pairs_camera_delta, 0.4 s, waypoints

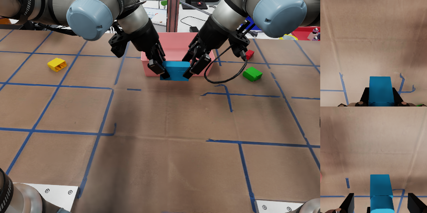R 80 -119 628, -48 57 66, -5 74 -67, 74. L 19 -112 641, 46 61 64, 5 -74 67, 31. Camera 588, 1 -67 -74

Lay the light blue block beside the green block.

R: position x=-5 y=+7 z=+9 grip=-20 | L: position x=+0 y=+0 z=+0 grip=-31
